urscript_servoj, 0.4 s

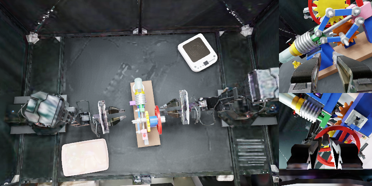R joints 0 10 70 -5 -80 -26, -18 -87 138, -10 100 -1, -87 -9 -49, 15. L joints -16 24 67 -21 -93 31, -27 98 102, 9 -100 1, -86 -8 -50, 19. Camera -158 24 1053, 23 -1 -97, -4 -100 0
servoj([-0.0065, 0.1832, 1.2146, -0.0928, -1.3982, -0.4625]) # right
rq_move(187) # right
servoj([-0.2775, 0.4231, 1.1771, -0.3622, -1.6151, 0.5415]) # left
rq_move(167) # left

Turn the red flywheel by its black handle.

servoj([0.0396, 0.2544, 1.2083, -0.0519, -1.4626, -0.4743]) # right
rq_move(255) # right
rq_move(160) # left
